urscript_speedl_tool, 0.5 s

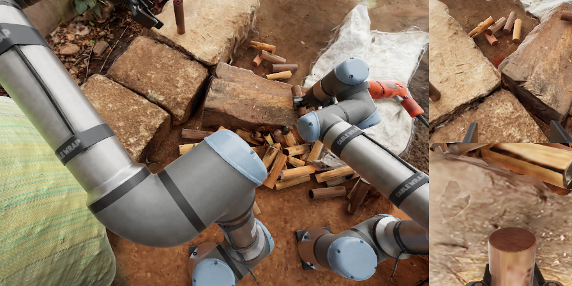R 407 782 401, -1 99 13, -100 0 -4, 36. L -124 470 498, 51 82 25, 44 0 -90, 67. Camera 924, 7 95 30, 100 -7 0

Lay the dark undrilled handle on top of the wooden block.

speedl(in_tool([0.001, 0.000, 0.009, 0.00, 0.00, 0.00]), a=5) # right
rq_move(255) # right
speedl(in_tool([0.000, 0.000, 0.000, 0.00, 0.00, 0.00]), a=5) # left
rq_move(59) # left
